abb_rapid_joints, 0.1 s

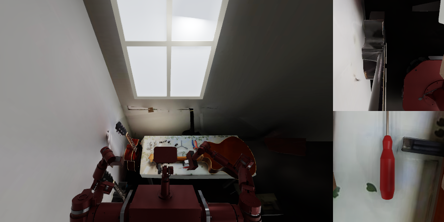R joints 7 63 25 -84 69 80 -50, 399 -196 63, -3 29 -96, 99 14 1, 74. L joints 0 76 -66 -111 -43 139 -45, 343 410 183, 2 0 -100, 0 -100 0, 74. Camera -63 -9 1254, 70 1 -71, 0 -100 0
T_ROB_R: MoveAbsJ [7.5,63.0,25.1,-84.1,68.7,79.8,-50.1], vmax, fine, tool0;
T_ROB_R: g_MoveTo 73.9;
T_ROB_L: MoveAbsJ [0.4,76.0,-65.8,-110.6,-43.0,139.2,-45.2], vmax, fine, tool0;
T_ROB_L: g_MoveTo 74.0;

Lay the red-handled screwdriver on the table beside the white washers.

T_ROB_R: MoveAbsJ [6.8,62.8,25.0,-83.6,68.8,78.7,-51.0], vmax, fine, tool0;
T_ROB_R: g_MoveTo 37.5;
